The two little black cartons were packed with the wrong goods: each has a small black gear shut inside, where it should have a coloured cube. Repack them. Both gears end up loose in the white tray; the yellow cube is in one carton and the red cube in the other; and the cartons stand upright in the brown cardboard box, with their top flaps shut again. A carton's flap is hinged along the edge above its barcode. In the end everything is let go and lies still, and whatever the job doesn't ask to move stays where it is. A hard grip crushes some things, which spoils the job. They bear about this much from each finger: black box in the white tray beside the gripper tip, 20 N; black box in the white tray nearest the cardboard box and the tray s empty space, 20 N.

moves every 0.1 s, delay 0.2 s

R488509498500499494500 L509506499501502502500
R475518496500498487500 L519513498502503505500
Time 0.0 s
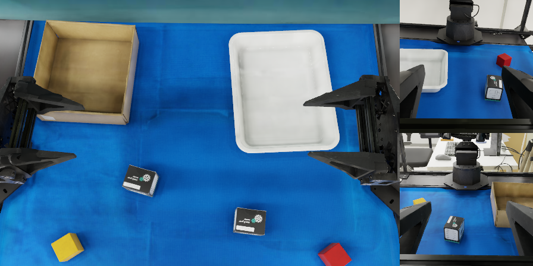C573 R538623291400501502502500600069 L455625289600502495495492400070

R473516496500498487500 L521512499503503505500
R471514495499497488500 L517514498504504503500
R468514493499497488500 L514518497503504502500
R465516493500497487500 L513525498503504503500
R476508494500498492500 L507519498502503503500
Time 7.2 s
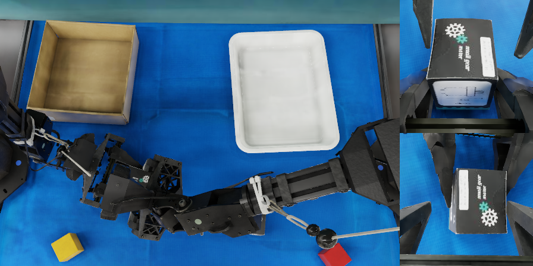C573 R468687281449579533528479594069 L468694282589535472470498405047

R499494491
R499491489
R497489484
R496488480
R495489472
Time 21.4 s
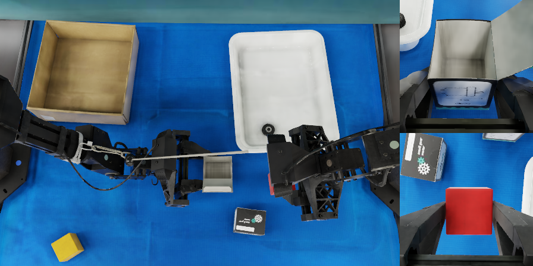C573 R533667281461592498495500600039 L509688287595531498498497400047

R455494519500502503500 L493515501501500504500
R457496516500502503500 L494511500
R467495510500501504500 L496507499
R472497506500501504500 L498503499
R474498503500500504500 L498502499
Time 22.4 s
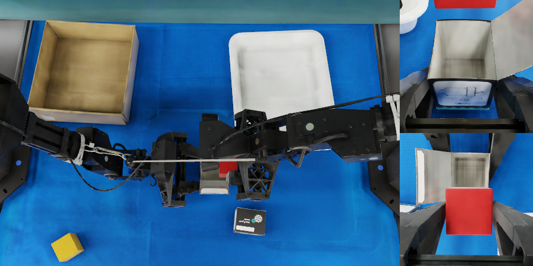C573 R511672289461592500501501600039 L507692287593535498498498400047

R486495501500501504500
R486495501500501504500
R486495501500501504500
R487493501500500504500
R489491501500501504500
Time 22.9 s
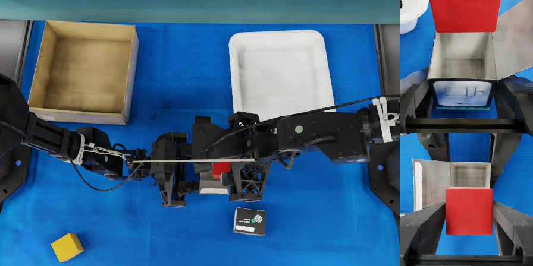C573 R508675289461592500501501600039 L507692287594535498498499400047

R490489501500501504500
R490488501500501504500
R491488501501500504500
R492489501501500503500
R494491501
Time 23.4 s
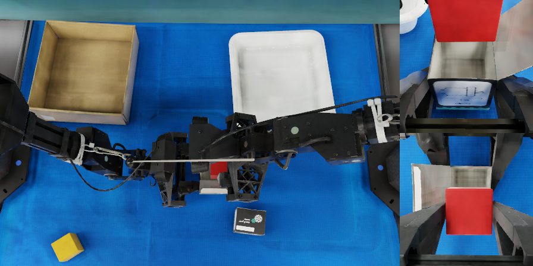C573 R507675289460592500501501600039 L507692287594535498498499400047

R496493500
R498496500
R500497500
R500497500
hold
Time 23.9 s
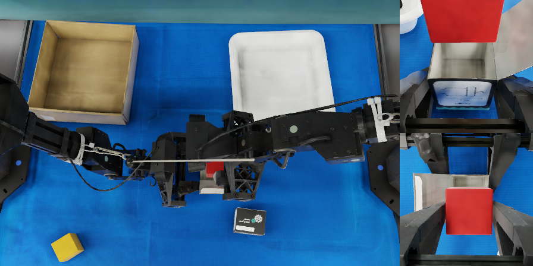C573 R505673289459591500501500600039 L507692287594535498498499400047

hold
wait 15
R498507499
R497514499
R498517499
R500519500
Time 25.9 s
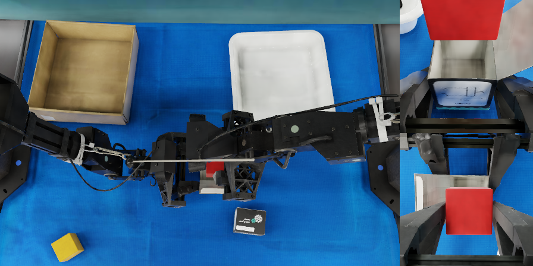C573 R505672289457590500501500600039 L507692287594535498498499400047

R503520501
R504521501
R504522501
R504523502
R504522502
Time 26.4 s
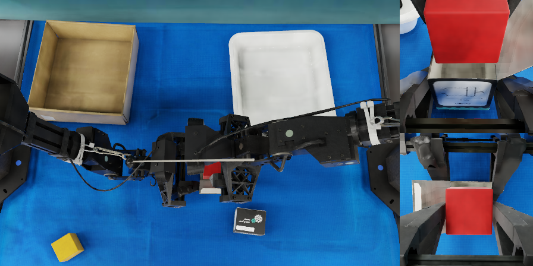C573 R504676288456590500501500600039 L507692287594535498498499400047

R504521502
R504517502
R505515502 L501498501
R504511502500501498514
R504510502500501498513 L501498500
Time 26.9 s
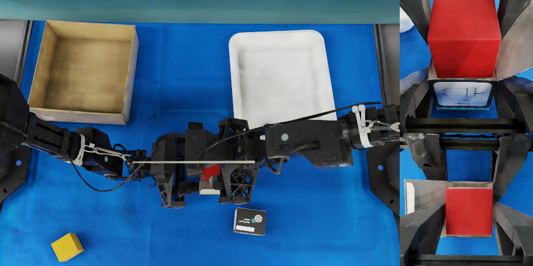C573 R504680288456590500501500600039 L507693287593536497498499400047

R504511502499501498509
R504510502
R504508502 L501498501
R503505502
R502488502 L501498500
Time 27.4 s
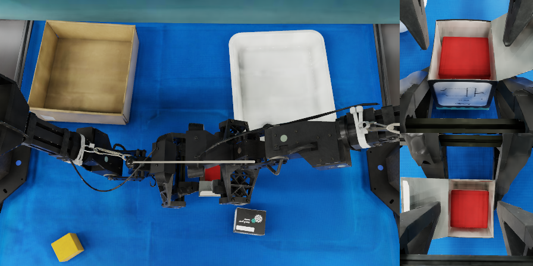C573 R504682288457590500501501600052 L507693287593536497498499400047

R502473503
R500460500500500500518
R495451497500500503518
R495465484500500503511
R495479472
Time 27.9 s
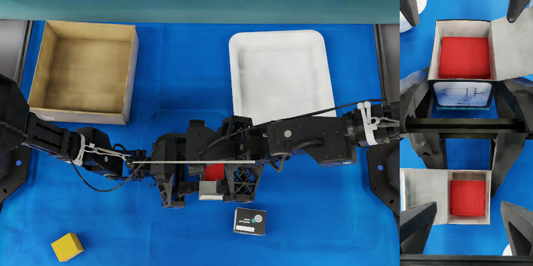C573 R506677289461592500501501600064 L507693287593536497498499400047

R495499465
R495512467500498503500
R496524481
R499530492
R500518505
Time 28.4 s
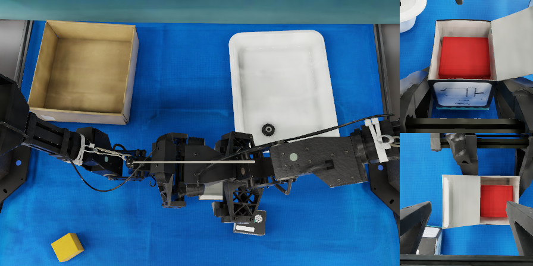C573 R505676278458591500502501600069 L507693287593536497498499400047

R500505512
R500490519
R500483523
R500478527
R498475531
